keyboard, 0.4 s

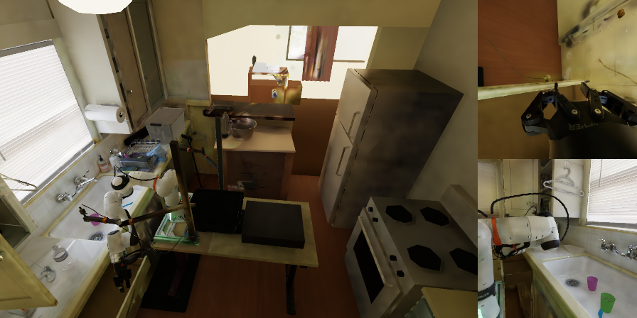R -680 1454 722, 28 71 -65, -11 -65 -75, 57. Camera 1427, 0 57 82, 100 0 0

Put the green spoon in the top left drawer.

> a50 f13 w80 i3 e7 j9 x1
